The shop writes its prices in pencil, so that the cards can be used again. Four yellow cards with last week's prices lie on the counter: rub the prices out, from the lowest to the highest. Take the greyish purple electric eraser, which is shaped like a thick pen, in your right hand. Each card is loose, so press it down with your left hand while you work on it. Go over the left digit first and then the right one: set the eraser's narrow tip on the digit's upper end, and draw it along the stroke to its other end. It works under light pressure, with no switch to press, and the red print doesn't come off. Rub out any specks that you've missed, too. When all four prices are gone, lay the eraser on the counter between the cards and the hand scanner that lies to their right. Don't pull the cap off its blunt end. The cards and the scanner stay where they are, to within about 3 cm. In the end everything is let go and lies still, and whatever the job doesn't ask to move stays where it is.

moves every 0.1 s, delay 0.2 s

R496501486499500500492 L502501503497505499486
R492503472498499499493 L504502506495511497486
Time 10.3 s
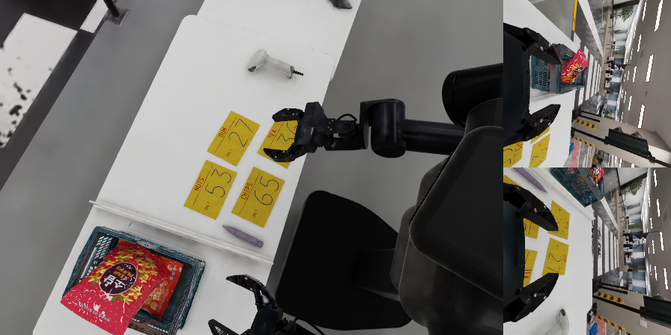C574 R507720342414547520526505597096e642663316 L475700234412525541539487591096e605655173

R489505462496498499485e494504509 L504501507494513497471e478491463
R489505463497498500488e493505514 L504501507494513498477e477491464
R492505471498498500492 L504502506495510498485
R492507470497498499488 L504503505495510498477
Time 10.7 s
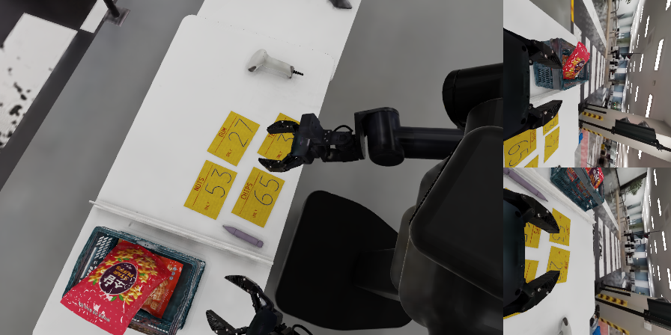C574 R504721332415549519525507596085e641664316 L476701237420531551551491586075e600653165

R490508468498499499491e489508504 L505503507494512497481
R492508470498499499493e489507509 L503502505495510498486
R492509470498498500488 L502501506495510499477
R491510468497498500490 L504505507494511498481
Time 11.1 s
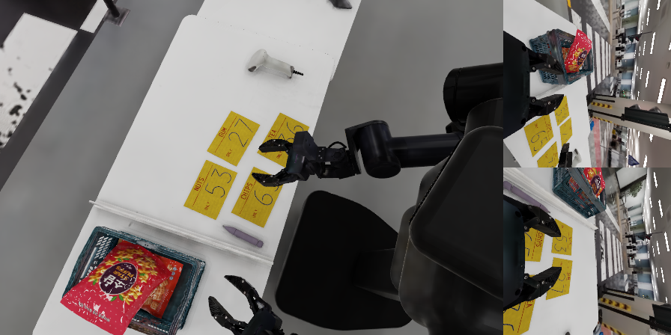C574 R501724320415550516524510597073e637667317 L479703239430538560563495577050e593651157

R492509470497499499493 L502502506495510498486
R491510472498499499489e485508505 L503502506495510498478
R490513469498499499490e482509507 L503504506495511498481
R491511471498498500493 L503503506496510498486
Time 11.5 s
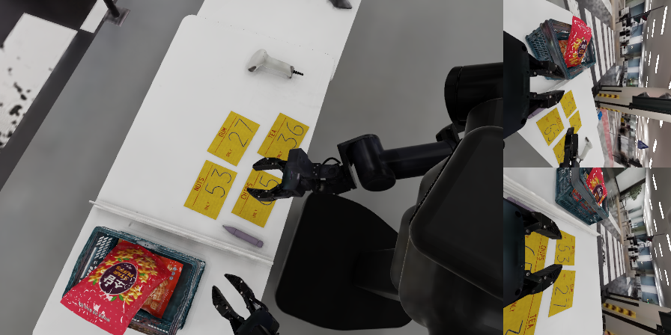C574 R498728309415552513523513597062e633670316 L480705241440545566574498567029e586650152

R492511469497498500491 L502505505495510498483
R491514468497499499493 L503507506494511498486
R492513470498499499495e481508502 L502506505495510498492
R492512471498499499500e479509507 L504507506495510497500
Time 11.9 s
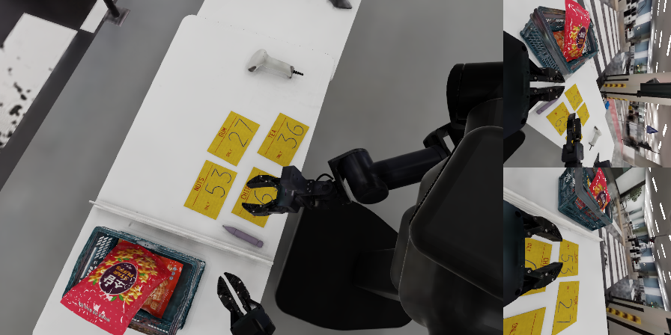C574 R495732299415552510521515597053e628672316 L482707244451551571582500557008e578649148

R491513472499497500500 L504507505495510497500
R492512472498498500500 L503506505495510498500
R495509482 L501505503497506499500
R496507486e486504508 L501504503498504499500
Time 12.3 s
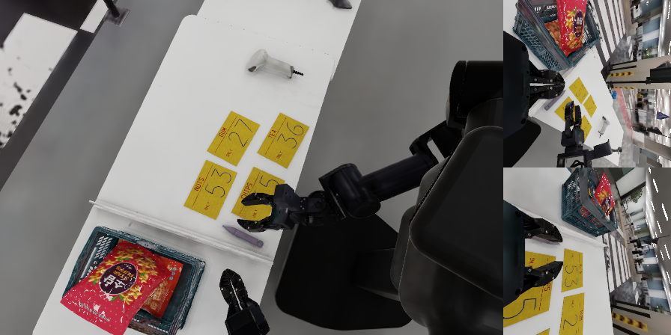C574 R491738286416554507520518596049e620676315 L484710246465558573590500543000e567648144

R496507487499499500500e484505512 L503505502498505499500
R496506487 L502503502498505499500
R497505490 L501503502498504499500
R497504491499500499500 L501502502498503499500
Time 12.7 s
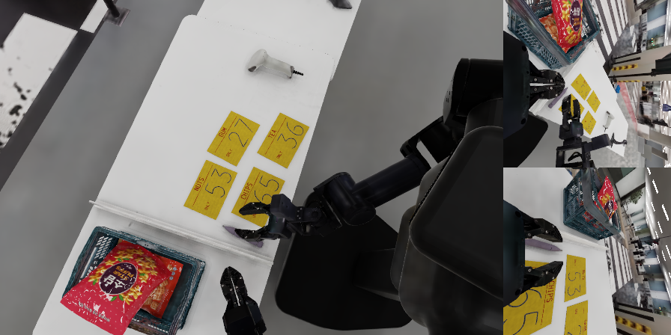C574 R490741280416554506519519596049e615677316 L484711247471561574593500536000e562648143

R497503492e488503509 L501503501
R497503493e486503512 L501502501499502499500
R497503493 L501503501498503499500
R498503492 L500502501498503500500
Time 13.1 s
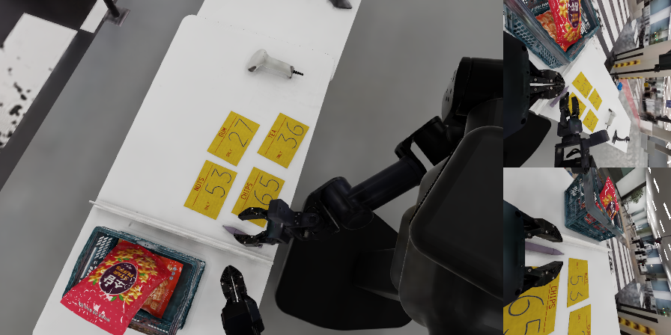C574 R489743277417555505520520596049e612678316 L485712248475563574595500532000e559647143

R499502495
R499500498e495501505
Re496500506
hold
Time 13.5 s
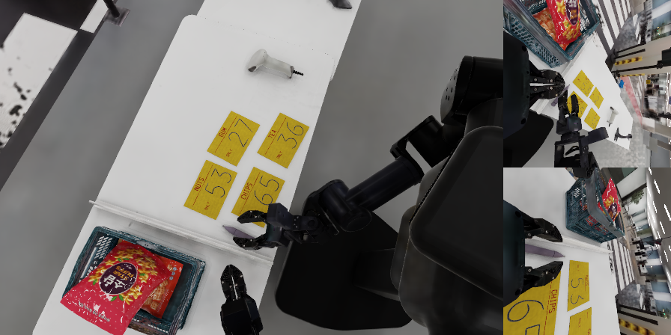C574 R488744275417555505519520596049e610679316 L485712249477564573595500530000e557647143

hold
hold
hold
R495511502499500500488
R492519503499500500488
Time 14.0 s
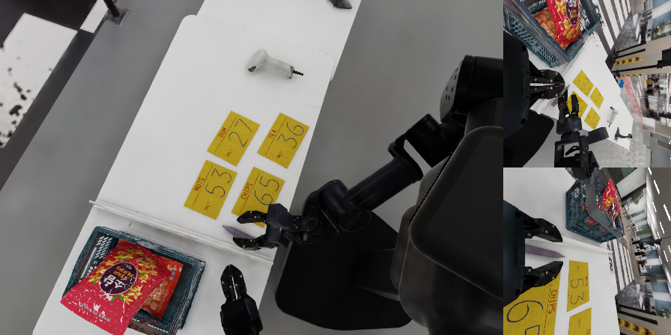C574 R488744275417555505519520596049e609679317 L485713248477564573596500530000e557647143

R492520503500501500491
R494512501e485502504
R496510500e486502507
R496510501
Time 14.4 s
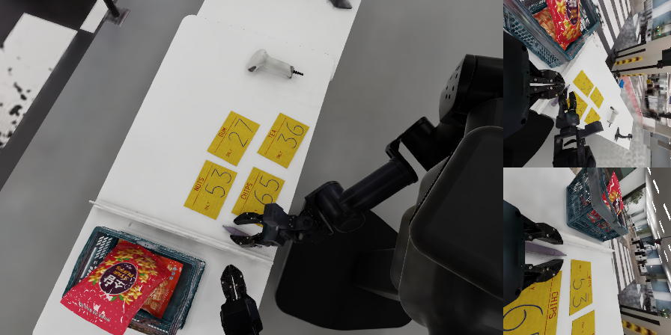C574 R486750276417555505520521596038e606679316 L485713248477564573596500530000e557647143

R498510500
R501505500505503502495
R504503501511506503495e489501489
R506504497509504502500e488501493
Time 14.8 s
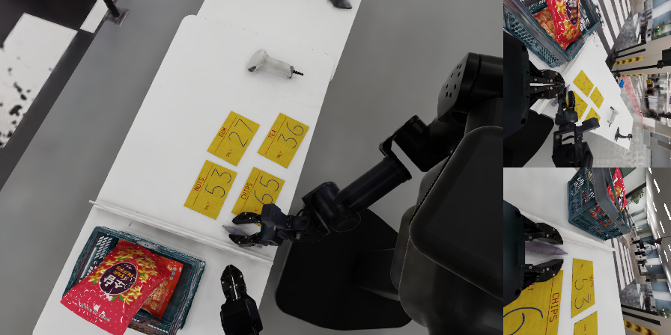C574 R485753277416554507520519596037e601680317 L485713248477564573596500530000e557647143

R505504497509503502494
R504502500511505503495
R505504497510504503500
R503504499505502501470
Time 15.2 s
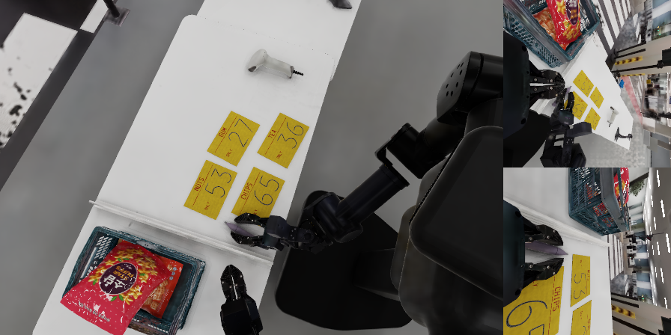C574 R487754278415548521527506596031e598680313 L485713248477564573596500530000e557647143

R502503500501501499471e493500503
R500501500500500499479e495500505
R500501500501499500479
R500501500500500500479
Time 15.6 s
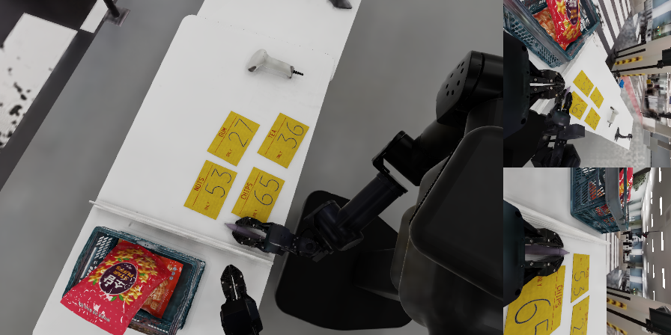C574 R487755278415546527531501595022e595680309 L485713248477564573596500530000e557647143

hold
hold
hold
hold
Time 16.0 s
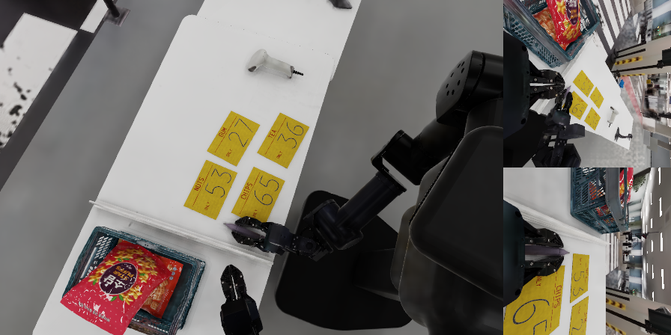C574 R487755278415545527530500595021e595680309 L485713248477564573596500530000e557647143

R501491499 L499500514
R501480499 L498501528
R501479510498499498490 L497499538
R502484520496499495490e509498538 L498499539502501500500
R501489521498500496490e503498533 L498499530
R498485521497499496490 L498502528
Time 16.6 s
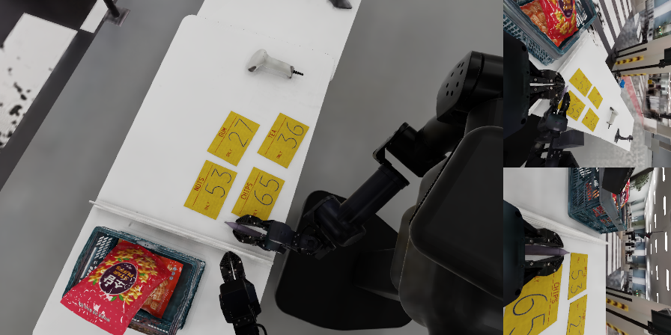C574 R489751280417550525530501595021e598680316 L484714259477565573596500529000e552654149

R502486525495499493490 L497504533501501501500
R500486527497500495490 L499502529
R498485525497500495490 L498505528
R501487528495499492490 L496507532
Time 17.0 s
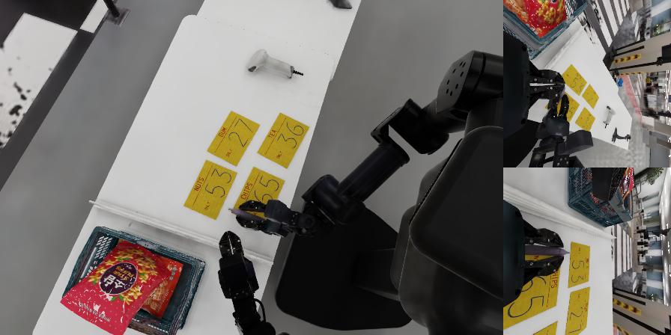C574 R491748290422559522530503595021e601678330 L483715271478564574596500528000e547662157

R498487529497500495490 L499505529
R497486527497500496490 L498507528
R501490528496500493490 L497510532
R498489530498500495490 L499508529501501499500
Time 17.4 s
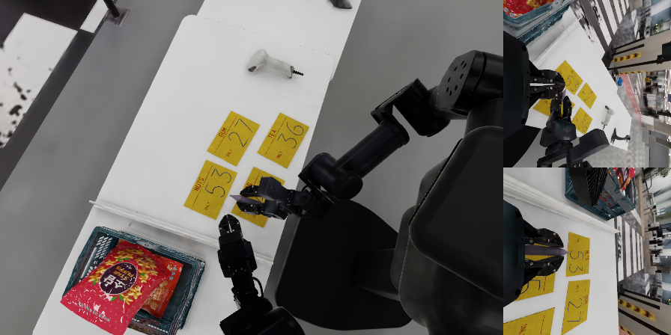C574 R492745299429568518529506595021e602675340 L482717282478563574596501528000e543667166

R497488528497500495490 L498510527
R500491529496500493490 L496512530
R497490530498500495490 L499510529
R497491528497500495490 L498512529501501501500
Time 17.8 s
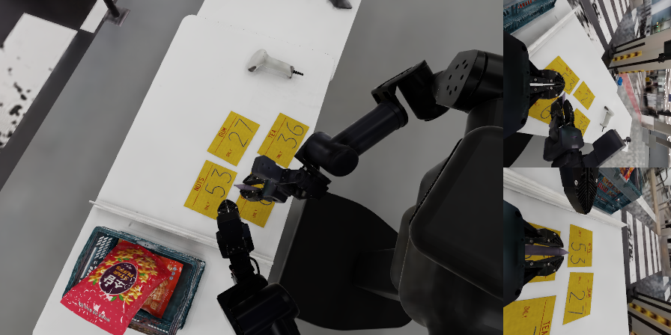C574 R494743309438577513530508595021e602671349 L481722293479563574596500527000e539672176

R500493529496499493490e498490515 L497515531
R497492531498500494490e497491513 L499515529
R497493530497501495490 L498515528
R500495530497500493490 L497517530
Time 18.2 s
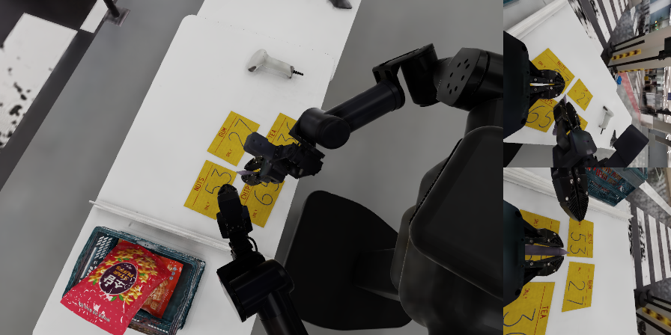C574 R495741320446584508530511595021e601666356 L480727305479563575596500526000e537675187

R499495532498500494490 L499517529501501499500
R497495531498500494490 L498519527
R499498531497500493490 L497521528
R498497532497500494490 L499520529
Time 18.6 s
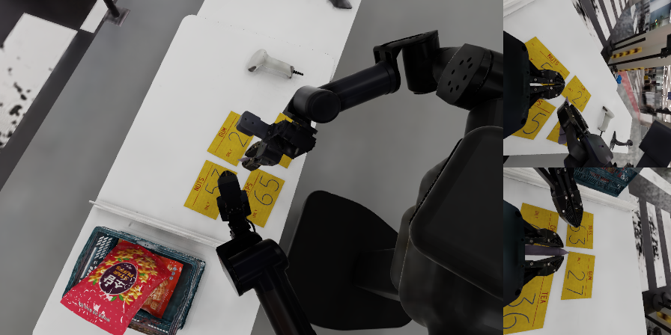C574 R497740330455589503531513594021e598662362 L479734317480562576597500526000e535676198

R498498532498500494490 L498521528e487495527
R499499531497500493490 L497523528500501501500e484493528
R499499531497501493490 L496525527
R497498522499501497490 L499516516
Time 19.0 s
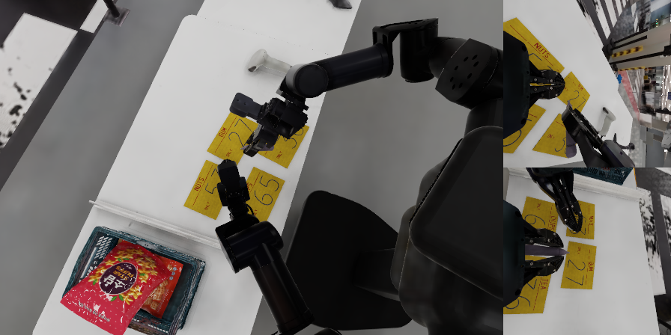C574 R498740340465594497532515594021e594658367 L479742329480562576597499525000e532676209

R498499522498500496490 L499516514
R501501525497499493490 L498516518
R498500531498501494490 L500516520e487488527
R498499519499501497490 L499511509e486490514
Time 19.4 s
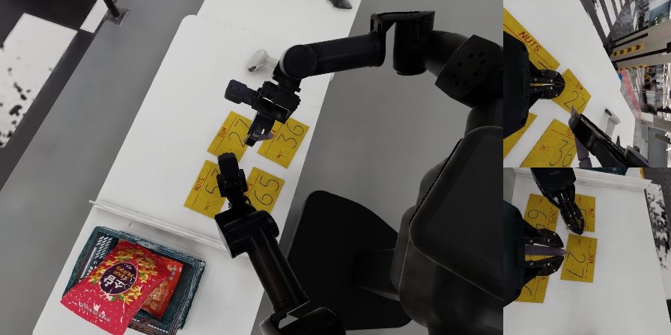C574 R498741348473596492533517593021e589655370 L478749336480562576597500525000e529673219

R499500514499500497490 L496507500
R500501513498500496490 L498504500
R498500514499500497490 L498505500
R498500511499500498490 L499503501
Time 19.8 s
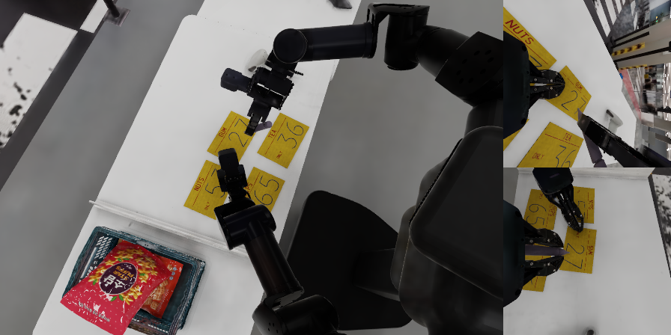C574 R499741355479597490534517593021e584652371 L477753340480562576597501525000e526670225

R499500509499500498490 L499503500
R499500509 L500504499
R498500508500500498490 L500505498
R499501508 L500506498
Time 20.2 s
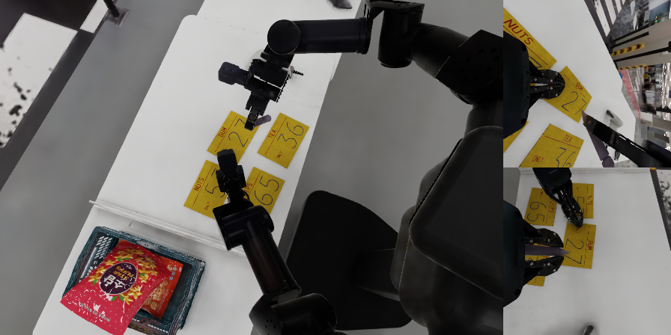C574 R499742360483598488535518592021e580651371 L476754340481561576597500524000e524669226

R497500507499500499490 L500506497
R499500505 L500506496
R498499503 L501506496
R498499501 L501506496
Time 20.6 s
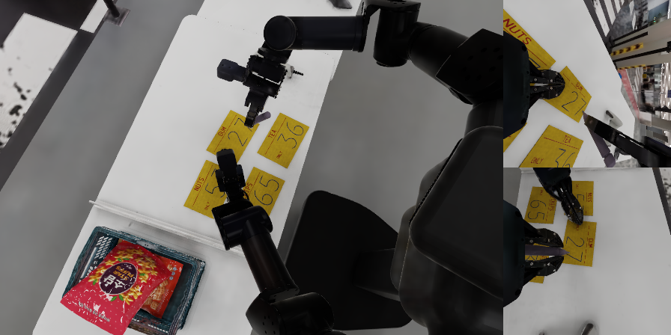C574 R499742362486598486536518592021e578650371 L476754340481561577597500524000e523668227

R498499501 L501506496
R498499500 L501506496
L501506496
L501506496
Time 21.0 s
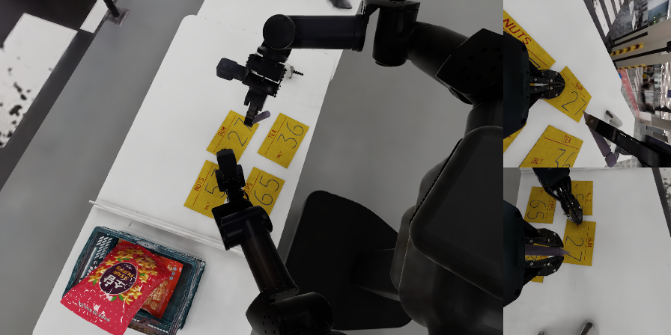C574 R499742363486598486536518592021e577650372 L476754340481561577597500524000e523668227

L501506496
L501506495
L501506495
L501506496
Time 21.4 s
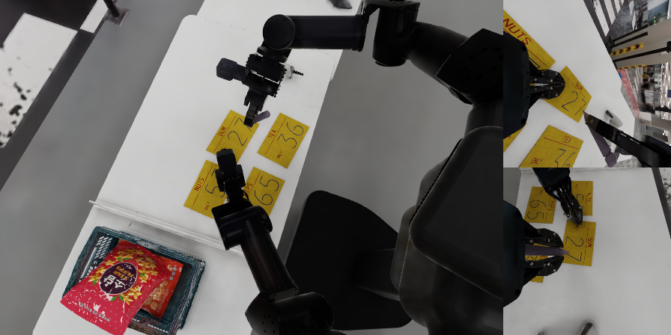C574 R499742363485598486536518592021e576650371 L476754341481561577597500524000e523668227

L501506496
L501506495
R489503491 L501506495
R478506481 L501506495
R477505478 L501506495
R478506482 L501506495
R476507482 L501506495
R484509485 L501506495
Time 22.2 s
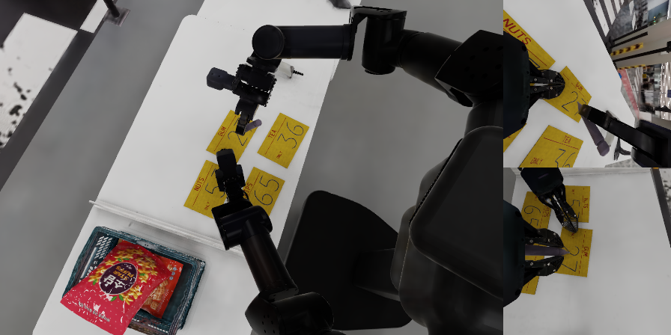C574 R491744356485598486535518592021e570652367 L476754341481561577597500524000e523668227

R495510496 L501506495e495497499
R502511504 L501506495e494497499
R500509500 L501506495
R495505509 L501506496
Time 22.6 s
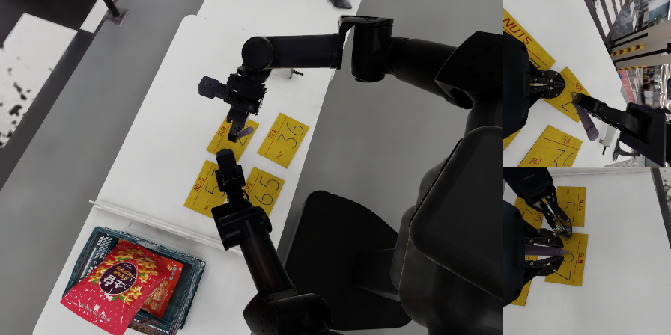C574 R486747352485598487535518592021e565653363 L476754341480561577597500525000e522668227

R491502519 L501506496
R503502524 L501506496
R516502522 L501506496
R524502509 L501506496
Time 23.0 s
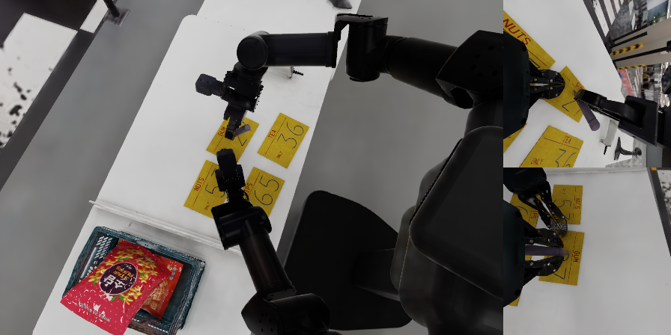C574 R484749356485598486535519592021e562651363 L476754341481561577597501524000e521667227

R526502496 L501506496
R520502484 L501506495e494497499
R514502480 L501506495e493496499
R511502478 L502506495
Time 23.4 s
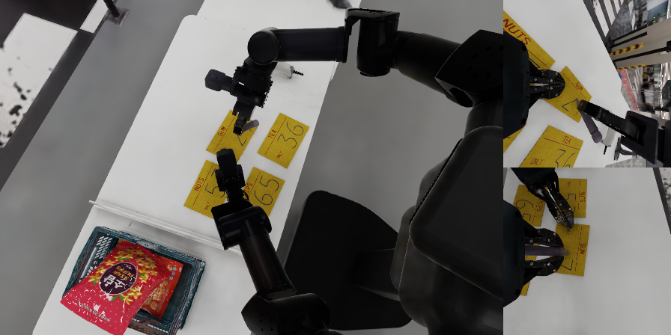C574 R491749358485598487536518592021e568652366 L476754341480561577597500524000e521667227

R511502479 L501506495
R512502478 L501506495
R512502476 L501506495
R513502497 L501506495
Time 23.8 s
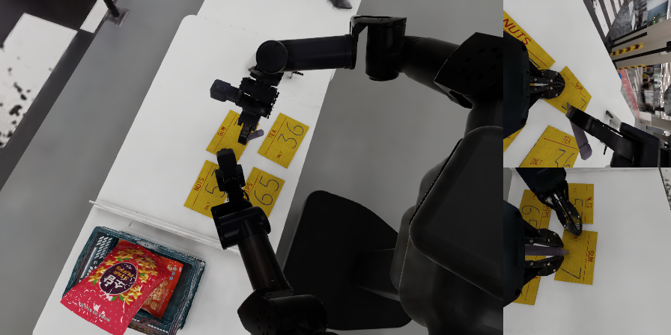C574 R494749349485598487535518592021e574655366 L476754341480561577597501524000e520666227

R514502519 L501506495
R515502530 L501506495
R514502526 L501506495
R507495516 L501506495
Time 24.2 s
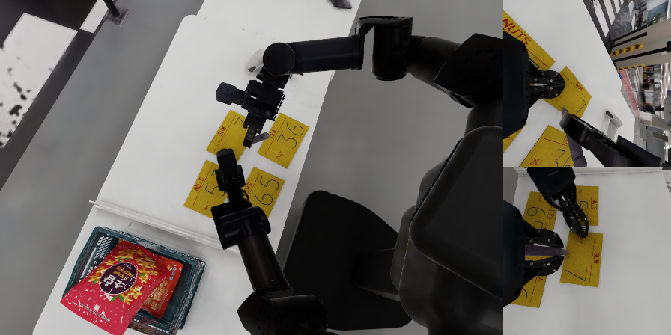C574 R498749349485598486535519592021e578656367 L476754341480561577597501524000e520666227

R501489511 L501506495
R485489515 L501506495
R475492524 L501506495e494496499
R482495517 L501506495e494496500
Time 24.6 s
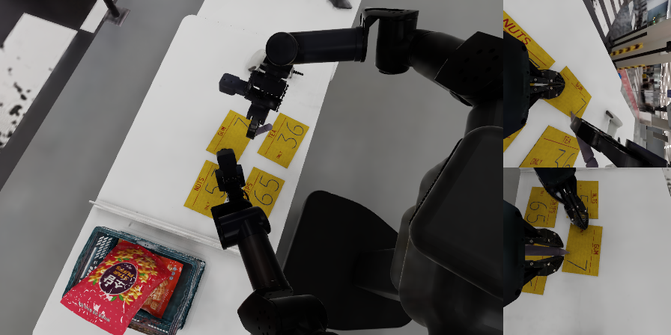C574 R500747355486598486535518592021e578653369 L476754341480561577597501524000e520666227

R485500513 L501506495
R485507514 L501506495
R487506511 L501506495
R495506506 L501506495
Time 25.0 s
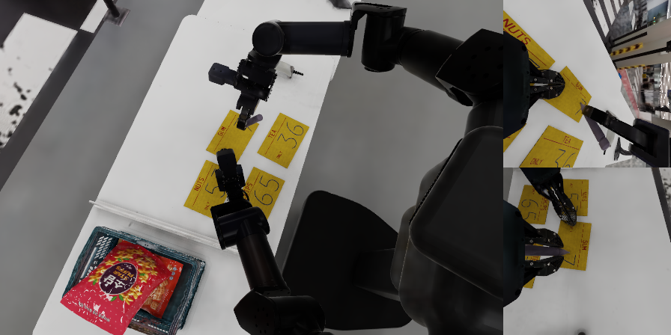C574 R492746362485598486535518592021e570650368 L476754341480561577597501524000e519665227

R500508502 L501506495
R500507501 L501506495
R505504509 L501506495
R510502518 L501506495
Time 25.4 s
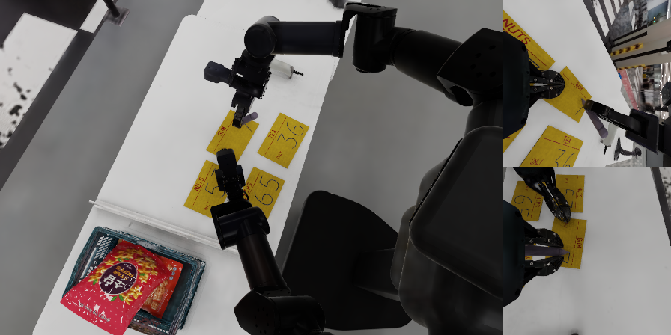C574 R489748365485598487535518592021e565649367 L476754341480561577597501524000e519665227

R514502526 L501506495
R515502528 L501506495
R516502507 L501506495
R519502488 L501506495
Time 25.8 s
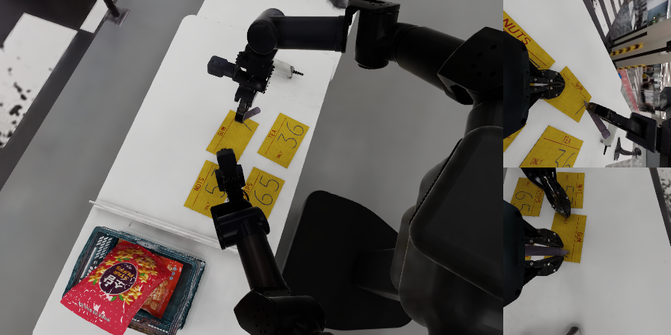C574 R492749370484598485535519592021e567648369 L476754341480561577597501524000e519665227

R517502477 L501506495
R517502482 L501506495
R518502485 L501506495
R518502485 L501506495e495496500
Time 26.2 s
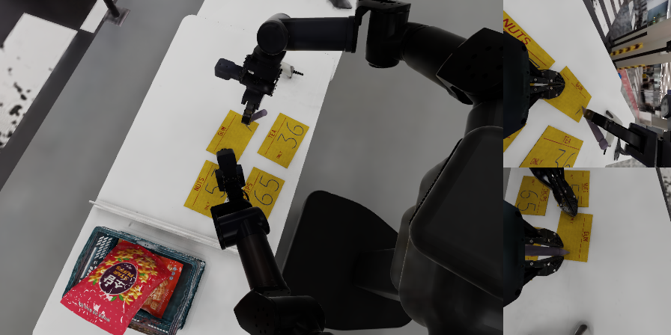C574 R497749367485598487535518592021e573649370 L476754341480561577597501524000e518665227

R518502484 L501506495e494496500
R518502484 L501506495
R512495491 L501506495
R507489497 L501506495
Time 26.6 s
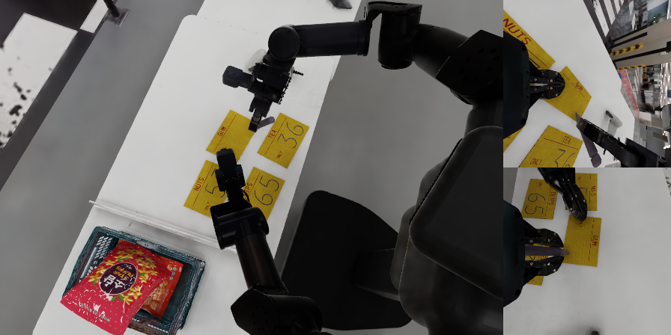C574 R502749361485598487535518592021e580651371 L476754341480561577597501524000e517665227

R502490502 L501506495
R503487501 L499496503
R506481499 L496486511
R503486501 L496487510
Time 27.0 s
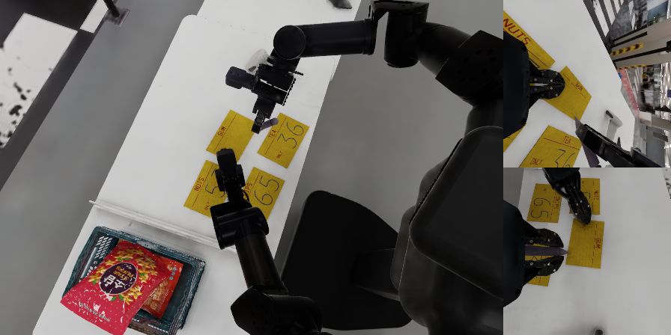C574 R505745358485598487535518592021e584651372 L476754341480561577597501524000e517664228

R502496501 L498489509
R503501500 L501495504
R503501500 L501495504
R502501501 L501495504
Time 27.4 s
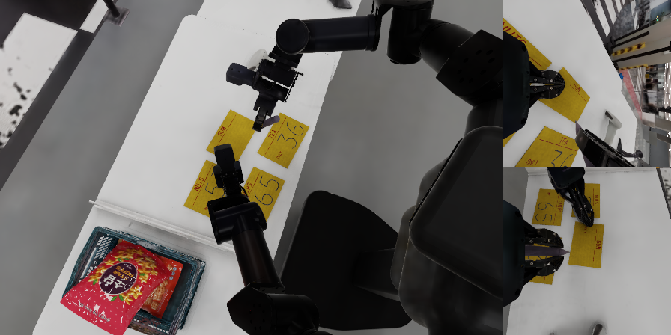C574 R505741358485598487535518592021e585650373 L474752342480563575597501524000e516663228

R502501501 L499497502
R502500501 L499498501
hold
hold
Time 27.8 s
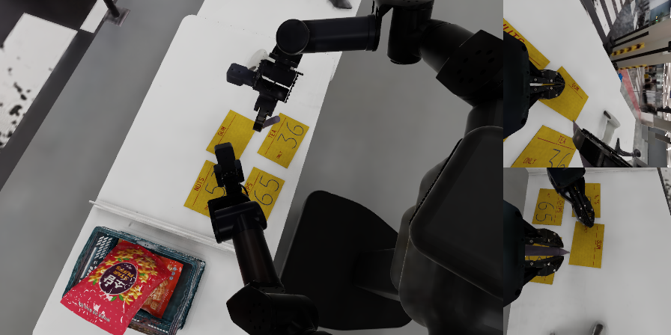C574 R506741358485598487535518592021e586650373 L475751343481562576597500524000e515663228

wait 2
R505500498 L515497499
R510500497 L530496498
R508500498 L531498500
R509500497 L533498500
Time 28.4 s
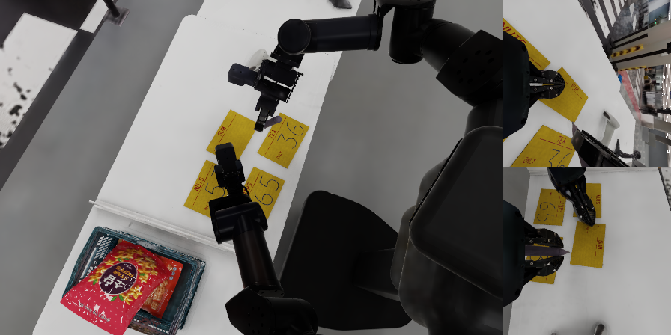C574 R507741358485598486535518592021e587650374 L477750342479562576597502526000e515663226

R511500496 L533498496
R513501496 L539500497
R513502495501500500490 L539500499
R513502495 L539501497
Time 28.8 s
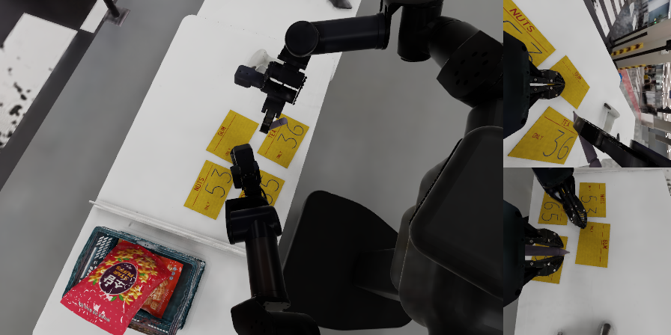C574 R512741356486598486535518592021e591649374 L489749341479562576597501525000e517666219

R513502495 L538503496
R512503496 L538504497
R513504495 L537505497
R513504495 L537506496
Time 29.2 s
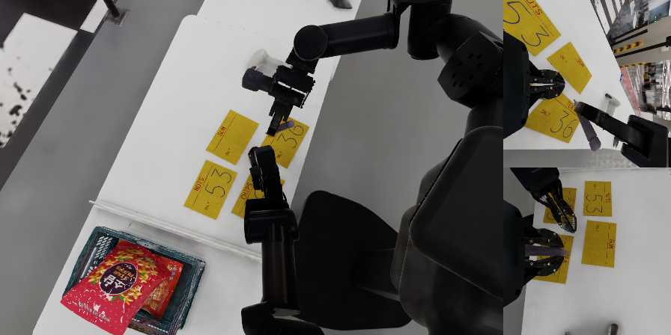C574 R517742355486598487535517592021e597648375 L502749340480562576597501525000e520669216

R515505495 L536507496
R517507495 L535507496
R516507495 L524509498
R513506496 L511508501
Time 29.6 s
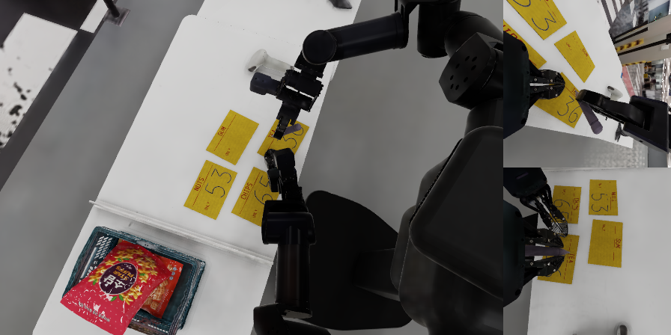C574 R523744352485598487535517592021e601647376 L515751339480562576597501525000e524672214

R506507498 L499509499
R502510500 L499509498
R499510500 L501506499
R499510499 L502504498
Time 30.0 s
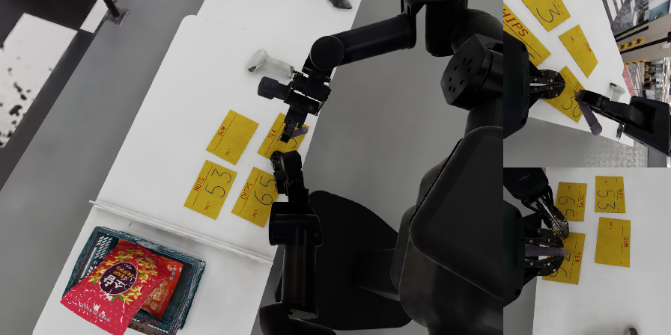C574 R527746351486598487535517592021e605646376 L519754339480561576597501525000e527673214

R502505507 L502504498
R506502515 L502504498
R511502522 L502504498
R511502523 L502504498
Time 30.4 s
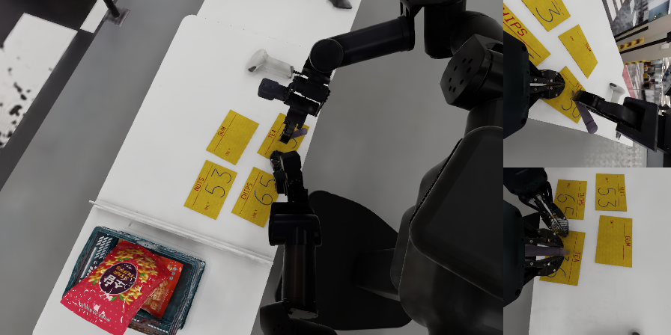C574 R528749352485598486535518592021e605647375 L519754339480561577597501525000e527673214

R511502503 L502504498
R511502484 L502503498
R511502474 L502503498
R511502474 L502503498
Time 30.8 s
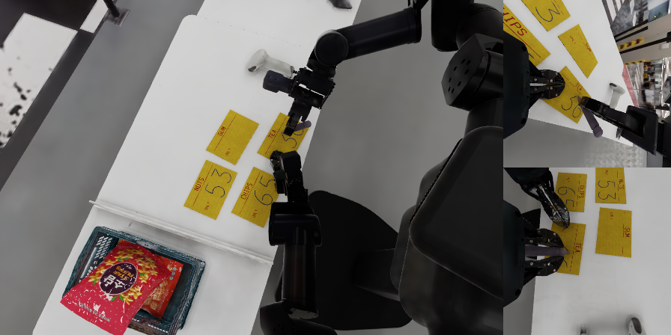C574 R531749357485598488536517592021e607643377 L519754339480561577597501525000e527673214

R514502493e510499498 L502503498
R518502509e510492502 L502503498
R521502513 L502503498
R522502506 L502503498
